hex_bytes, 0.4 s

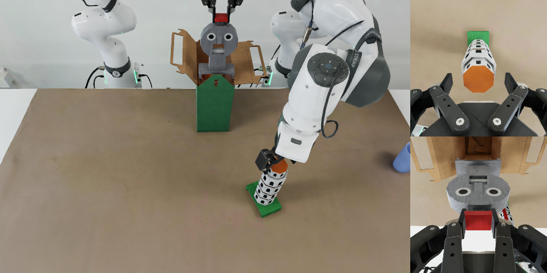R 51 411 684, 0 97 -26, 100 1 4, 35. L 212 651 367, -1 100 0, -93 -1 -38, 86. Camera 878, 2 81 58, 100 -2 0

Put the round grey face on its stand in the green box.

823809890800800800FEC80080080080080080002C
